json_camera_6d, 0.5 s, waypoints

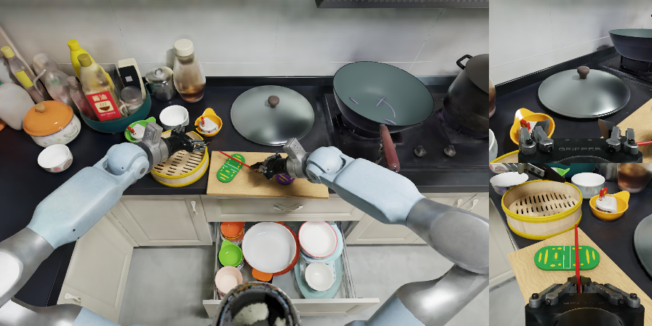R 25 15 1005, -64 3 76, 54 -69 49, 6. L -132 -101 969, 56 -33 76, 77 55 -33, 73. Camera 891, 0 -58 -82
{"right": {"position": [0.025, 0.015, 1.005], "rotation": [-0.541, -0.726, -0.424, 0.540, -0.687, 0.486], "gripper": 0.006}, "left": {"position": [-0.132, -0.101, 0.969], "rotation": [0.309, -0.767, -0.562, 0.768, 0.550, -0.328], "gripper": 0.073}}

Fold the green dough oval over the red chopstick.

{"right": {"position": [0.025, 0.015, 1.005], "rotation": [-0.541, -0.727, -0.423, 0.541, -0.686, 0.487], "gripper": 0.000}, "left": {"position": [-0.112, -0.036, 0.973], "rotation": [0.233, -0.798, -0.556, 0.811, 0.475, -0.341], "gripper": 0.074}}
